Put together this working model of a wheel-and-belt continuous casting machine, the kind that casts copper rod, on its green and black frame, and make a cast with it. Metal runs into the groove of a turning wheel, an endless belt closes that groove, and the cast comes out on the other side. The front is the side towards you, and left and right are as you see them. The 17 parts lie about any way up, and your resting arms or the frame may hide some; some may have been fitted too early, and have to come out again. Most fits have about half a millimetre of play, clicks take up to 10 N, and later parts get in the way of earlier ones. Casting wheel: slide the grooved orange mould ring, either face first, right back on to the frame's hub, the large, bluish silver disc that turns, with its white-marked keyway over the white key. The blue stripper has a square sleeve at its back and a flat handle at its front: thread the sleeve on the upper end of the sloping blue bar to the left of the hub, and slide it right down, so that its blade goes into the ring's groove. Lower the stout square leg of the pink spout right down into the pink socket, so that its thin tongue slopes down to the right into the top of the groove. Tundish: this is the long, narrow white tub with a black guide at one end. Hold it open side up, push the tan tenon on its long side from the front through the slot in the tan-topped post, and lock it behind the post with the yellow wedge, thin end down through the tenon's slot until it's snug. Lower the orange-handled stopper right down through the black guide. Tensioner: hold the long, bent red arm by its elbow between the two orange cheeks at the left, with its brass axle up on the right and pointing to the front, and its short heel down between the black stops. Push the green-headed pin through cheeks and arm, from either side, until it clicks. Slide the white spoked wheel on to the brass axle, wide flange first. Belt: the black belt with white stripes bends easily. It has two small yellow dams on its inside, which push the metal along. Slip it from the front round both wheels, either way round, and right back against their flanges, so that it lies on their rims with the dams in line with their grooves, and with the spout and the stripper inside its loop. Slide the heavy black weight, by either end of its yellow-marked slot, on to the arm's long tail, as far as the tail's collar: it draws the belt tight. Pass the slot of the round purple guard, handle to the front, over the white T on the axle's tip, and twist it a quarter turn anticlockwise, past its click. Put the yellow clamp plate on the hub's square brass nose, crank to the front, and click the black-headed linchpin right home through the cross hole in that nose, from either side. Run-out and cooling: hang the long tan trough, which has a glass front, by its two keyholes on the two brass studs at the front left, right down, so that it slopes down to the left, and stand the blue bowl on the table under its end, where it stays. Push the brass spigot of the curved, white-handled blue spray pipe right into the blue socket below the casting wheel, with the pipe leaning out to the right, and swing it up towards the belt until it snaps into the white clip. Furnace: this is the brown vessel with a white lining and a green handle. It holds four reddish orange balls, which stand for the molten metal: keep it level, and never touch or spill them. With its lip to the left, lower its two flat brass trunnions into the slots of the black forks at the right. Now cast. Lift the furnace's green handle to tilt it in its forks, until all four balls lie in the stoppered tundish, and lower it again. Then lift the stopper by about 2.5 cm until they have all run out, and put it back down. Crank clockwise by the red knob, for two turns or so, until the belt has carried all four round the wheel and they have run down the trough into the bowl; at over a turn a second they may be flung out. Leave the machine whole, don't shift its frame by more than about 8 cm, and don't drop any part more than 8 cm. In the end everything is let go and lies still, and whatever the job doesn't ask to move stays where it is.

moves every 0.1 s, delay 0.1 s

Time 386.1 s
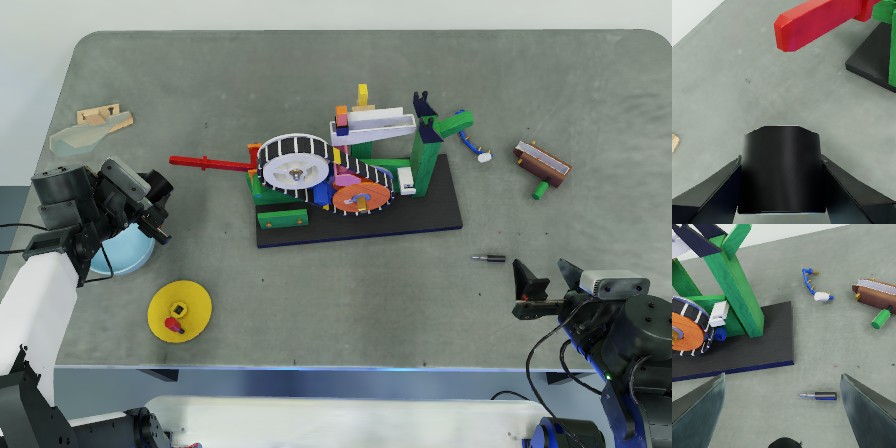C565 R566664313477544587595528511069 L421679355526562574572539442046

L501468511518511507490
L501468510517511507490
L502468510517511507490
L501466509520513510490
L500463509523516513490
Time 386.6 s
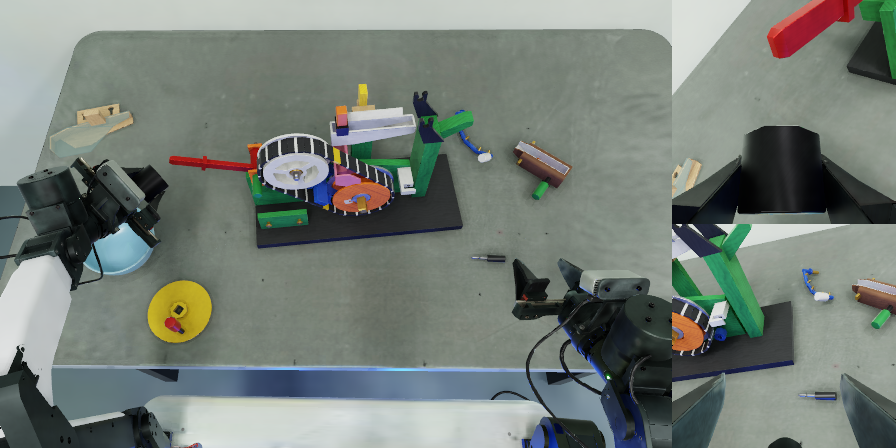C565 R566664313477544587595528511069 L420676355531555577560552439046

L499462508524517515490
L500461507525517515490
L502463505524517515490
L503464504524516516490
L505465504524516516490
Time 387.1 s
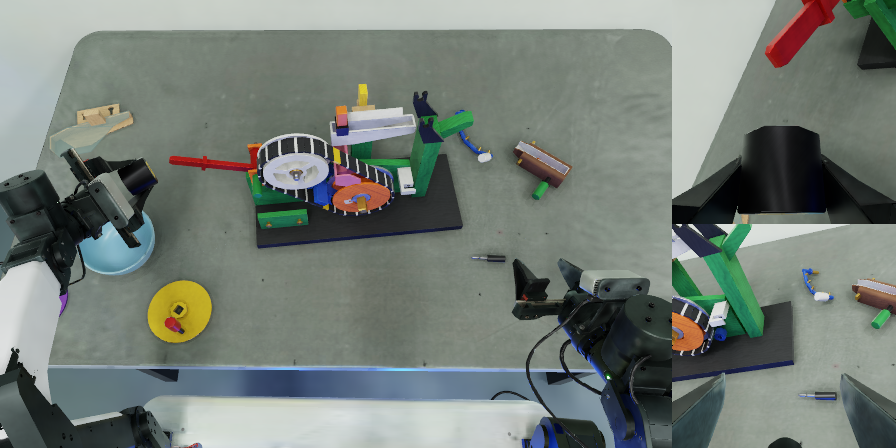C565 R566664313477544587595528511069 L418670356538544581535575444046

L505465505524516517490
L506466505524516517490
L507468505523516517490
L508469505522515516490
L508470504521514516490
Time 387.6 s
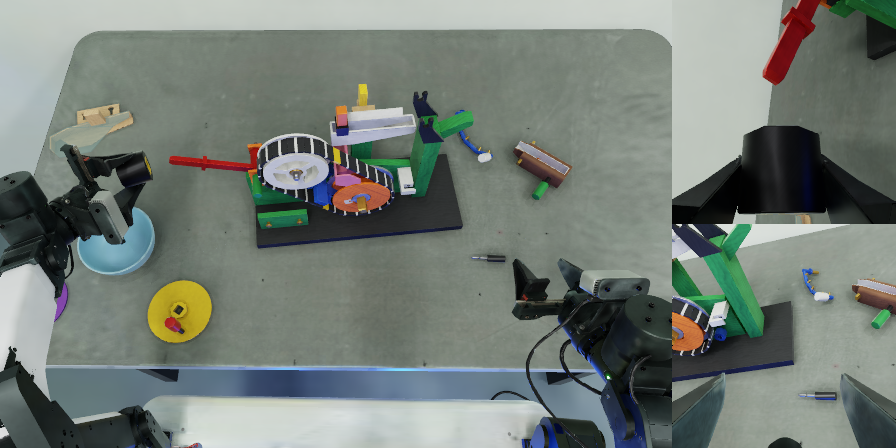C565 R566664313477544587595528511069 L419666356546534582508590458046

L508470505521513515490
L508470505521512515490
L508471505520511514490
L508472504519511513490
L508473504518511512490
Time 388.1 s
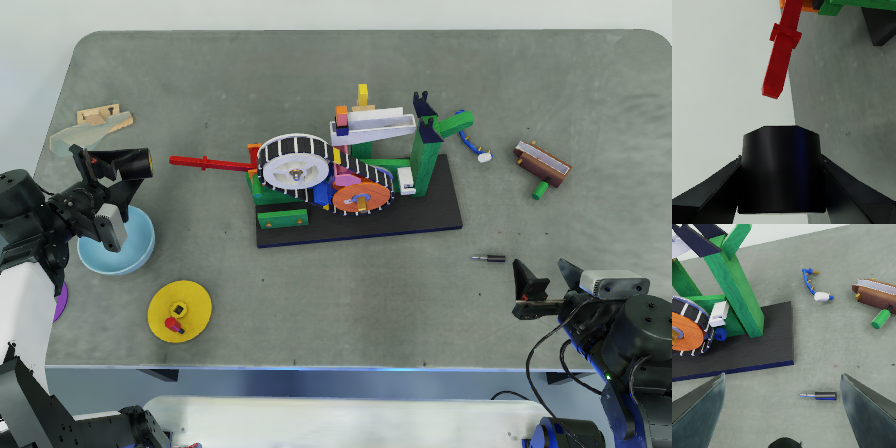C565 R566664313477544587595528511069 L420663356552529581486596475046

L509473504518510511490
L508473504517509511490
L507474503517509510490
L507476502515509509490
L507475502515508509490
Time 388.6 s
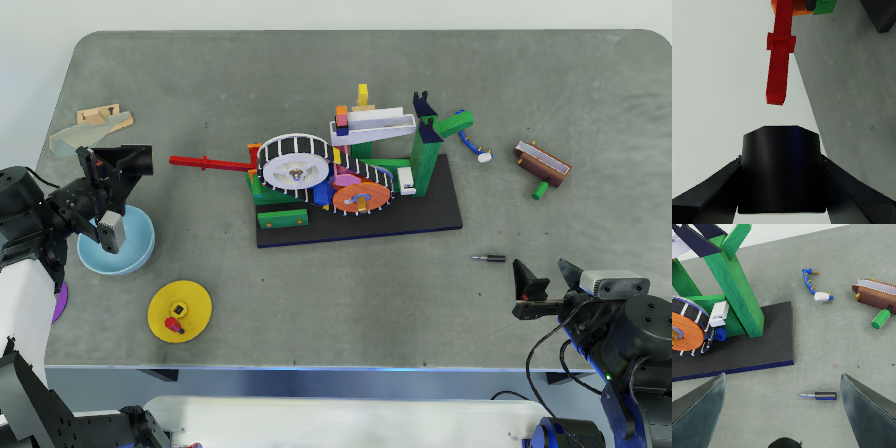C565 R566664313477544587595528511069 L422661357556525579473596489046

L506475502515508509490
L505475502515507509490
L508477502513507507490
L510479503512505505490
L511480503511505503490
